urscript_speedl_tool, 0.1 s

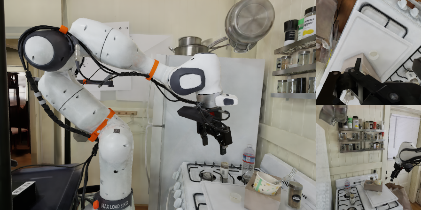R 217 207 608, 20 97 13, -42 -3 91, 87. Camera 479, 0 8 100, 100 -5 0

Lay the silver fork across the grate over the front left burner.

speedl(in_tool([-0.122, -0.054, 0.046, 0.13, -0.08, 0.29]), a=5)
rq_move(15)
